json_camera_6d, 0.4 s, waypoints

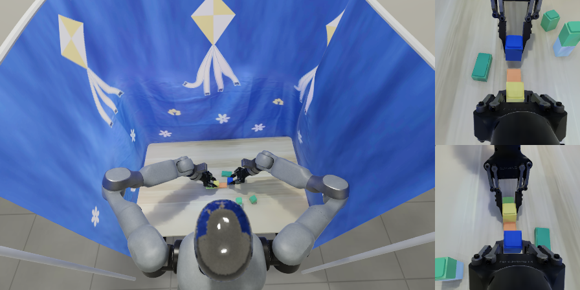R 74 212 1425, -57 44 69, -1 -85 53, 31. L -6 232 1446, 56 41 72, 6 85 -53, 31. Camera 1384, 1 -53 -85
{"right": {"position": [0.074, 0.212, 1.425], "rotation": [-0.823, -0.295, -0.486, -0.011, -0.847, 0.532], "gripper": 0.031}, "left": {"position": [-0.006, 0.232, 1.446], "rotation": [0.824, -0.340, -0.453, 0.059, 0.847, -0.529], "gripper": 0.031}}

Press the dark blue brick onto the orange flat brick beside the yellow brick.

{"right": {"position": [0.064, 0.217, 1.430], "rotation": [-0.819, -0.273, -0.504, -0.045, -0.846, 0.531], "gripper": 0.000}, "left": {"position": [-0.006, 0.232, 1.446], "rotation": [0.823, -0.341, -0.454, 0.060, 0.847, -0.528], "gripper": 0.000}}
